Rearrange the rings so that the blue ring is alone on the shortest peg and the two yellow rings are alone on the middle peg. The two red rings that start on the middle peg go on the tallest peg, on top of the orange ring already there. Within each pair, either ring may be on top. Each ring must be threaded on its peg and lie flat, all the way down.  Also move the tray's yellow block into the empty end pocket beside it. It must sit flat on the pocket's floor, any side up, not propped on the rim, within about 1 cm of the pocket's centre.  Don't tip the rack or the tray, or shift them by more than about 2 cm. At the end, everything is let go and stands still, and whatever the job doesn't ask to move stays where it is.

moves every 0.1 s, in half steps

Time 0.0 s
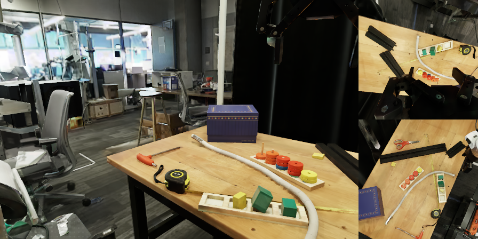C514 R548506330506598521416494553084e433422275

R494510507500492500464
R491520514497486499464
R481538529495470498466
R476554542492458497476
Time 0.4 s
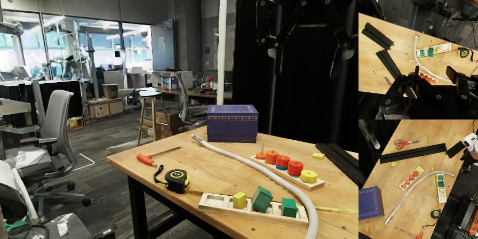C514 R546508332504598520413494549062e433422275

R474566549491450495485
R474572549489448494495
R476574548489446494500
R475572546489446494500
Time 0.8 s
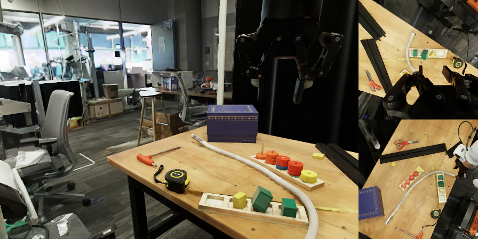C514 R540520341500599517403496523048e437421276

R475572546489444494500
R475572546489444494500
R478572547489444494500
R478572547489446494500
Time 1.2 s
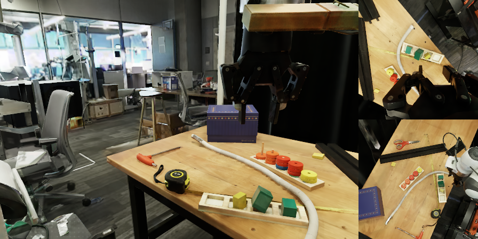C514 R535530348498599512400499496048e442420280

R482576541489444494500
R483580539489444494500
R489584532489444494500
R491588527489444494500
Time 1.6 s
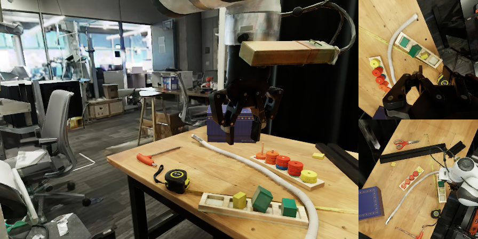C514 R531542354498600506405500469048e448420287

R497592520489444494500
R500594515489444494500
R506580509491454495500
R509566505494462496500
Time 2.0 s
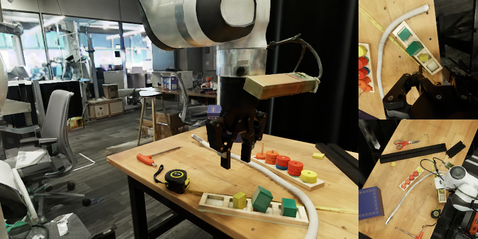C514 R529554356499600501416499446048e453420296

R511540502497476497500
R511520502499486496500
R510506503501492497500
R510500503501494497500
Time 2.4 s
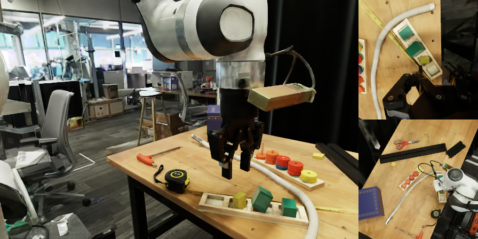C514 R529558356499600499419499441048e456421300

R510498503
R510498503
R507498502
R505500502
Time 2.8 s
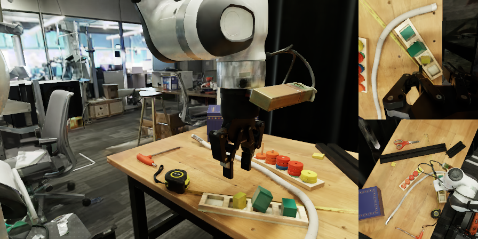C514 R530558356500600500420500440048e456421300

R504500500
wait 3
R503512503
R505522507500498500500
R504542511
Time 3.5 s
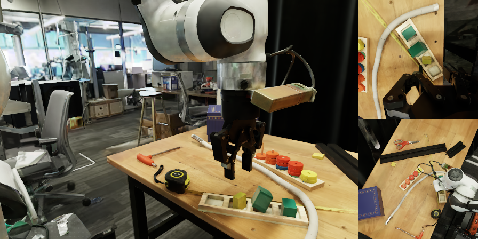C514 R530559357501600500421501439048e457421301

R505556513499496503500
R503554514
R504552511
R504544509
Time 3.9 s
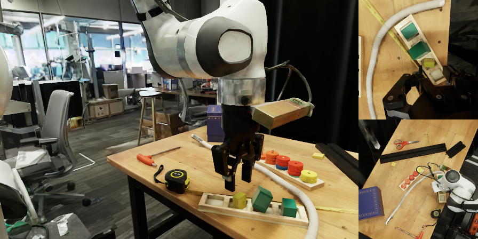C514 R531567358500600499422500437048e460423308

R501536508
R499530509
R499522509
R497520510
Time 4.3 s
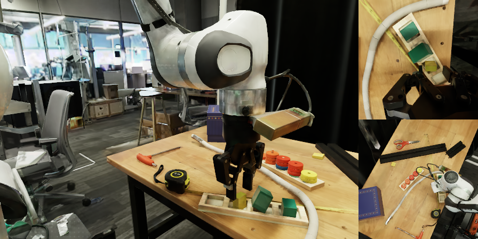C514 R531571358500600498423499437048e462424312

R497520510
R495520509
R495520509
R497514508
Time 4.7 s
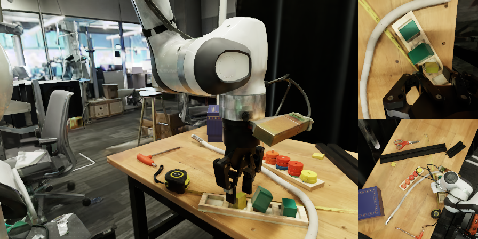C514 R531573358500600498423499437048e463425314

R497510508
R497506508
R497502508
R496502506
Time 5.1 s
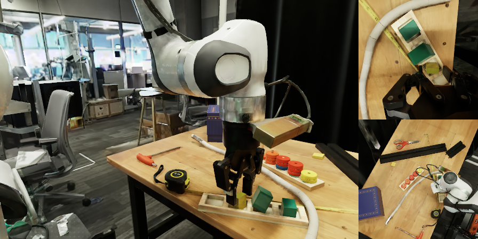C514 R532574358500600498423499437048e464425315

R496502506
R495502504503502501460
R498502501502502499460
R501502497500502500460
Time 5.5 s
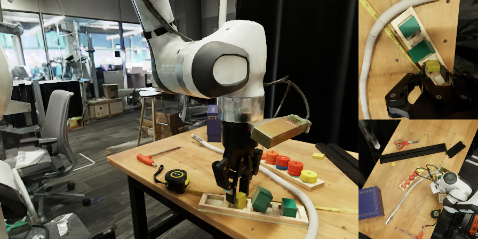C514 R531574359500600500422500437032e464425315

R500500496500502500464
R500500496500502500473
R499500496500500500473
R499500496500500500473
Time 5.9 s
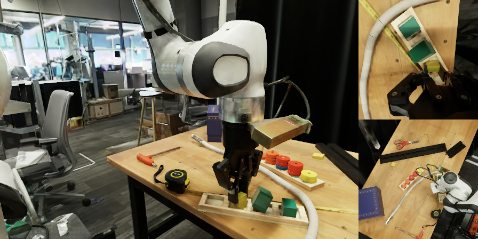C514 R531574359500600500422500438027e464425315

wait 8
R494498496
R491494495
R491486495
R491478495
R495466498500490500490
R499456503500480500490
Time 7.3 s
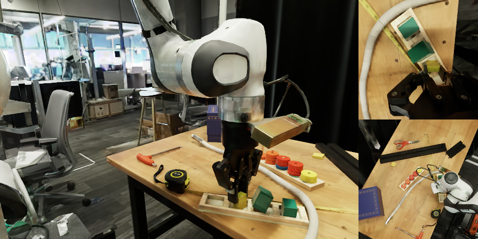C514 R531573358500600500423500436027e463425314

R485460506500468500490
R471468509501458502490
R459480510499452503490
R451488511499450503490
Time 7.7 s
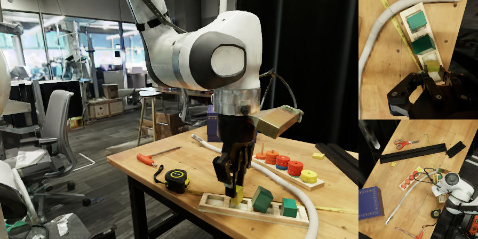C514 R528570359501600500438501422027e461424311

R459490510499462503490
R463490510498466501490
R468488511500468500490
R468488511500470500490
